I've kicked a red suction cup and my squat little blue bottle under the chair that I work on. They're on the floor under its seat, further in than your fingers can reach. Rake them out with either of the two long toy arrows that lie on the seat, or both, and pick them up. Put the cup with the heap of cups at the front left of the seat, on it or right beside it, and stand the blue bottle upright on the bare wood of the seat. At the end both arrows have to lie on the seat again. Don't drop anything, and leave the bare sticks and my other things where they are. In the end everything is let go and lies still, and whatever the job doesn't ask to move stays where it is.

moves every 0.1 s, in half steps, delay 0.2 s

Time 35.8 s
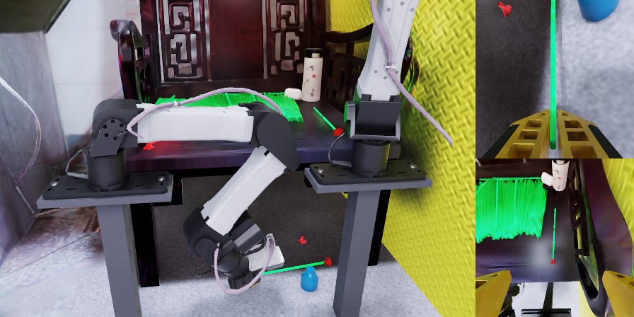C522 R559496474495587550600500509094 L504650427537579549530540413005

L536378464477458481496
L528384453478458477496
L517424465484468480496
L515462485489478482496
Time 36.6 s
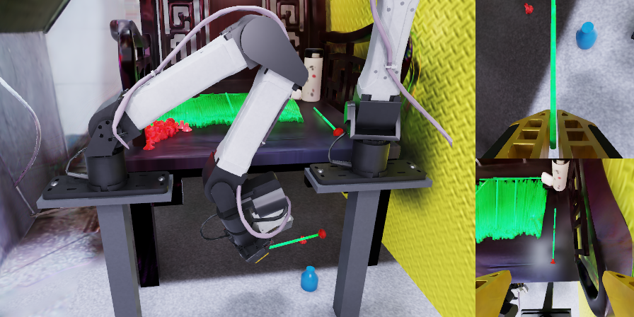C522 R559496474495587550600500509094 L507627418529585544553524419005

L505496503
L506496501
L506496501
L506496501
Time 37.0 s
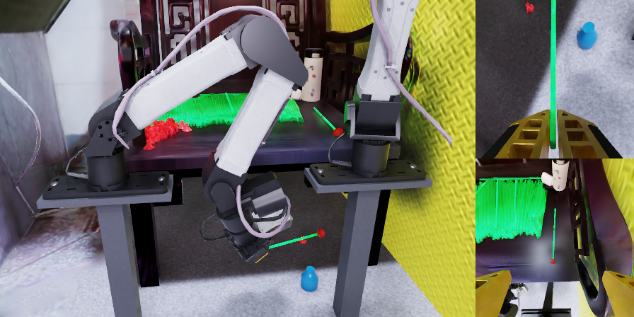C522 R559496474495587550600500509094 L508627418529585544555524420005

L506498501
L504498499
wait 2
L499516526506496501496
L498532553512492502496
L486550573517488507496
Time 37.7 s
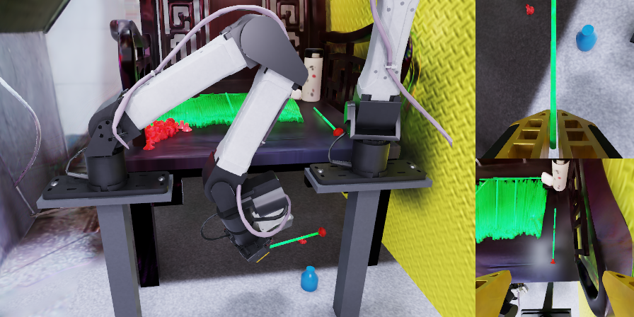C522 R559496474495587550600500509094 L509626419530584545555523420005

L474552558515492515496
L468552557517494518496
L475554562520494514496
L473562576522490515496
